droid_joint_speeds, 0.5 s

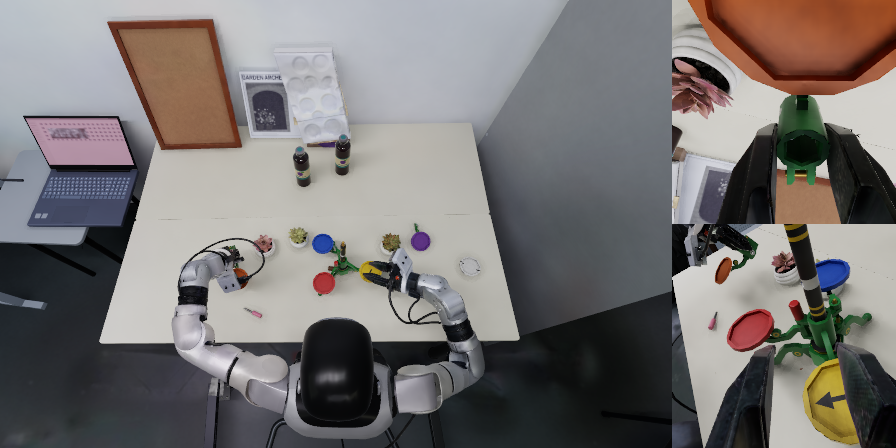R joints -25 -51 0 -21 61 52 36, 288 -72 158, 36 88 -31, 84 -45 -31, 35. L joints -60 79 -45 28 69 -56 -20, 347 321 87, 49 2 -87, -27 95 -13, 25. Camera -9 14 1030, 44 1 -90, 3 -100 1

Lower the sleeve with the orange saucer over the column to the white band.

[0.12, 0.20, 0.19, -0.29, -0.36, -0.30, -0.29, 0.57, 0.15, 0.07, 0.19, -0.57, -0.96, 0.45, -0.77, 1.00]
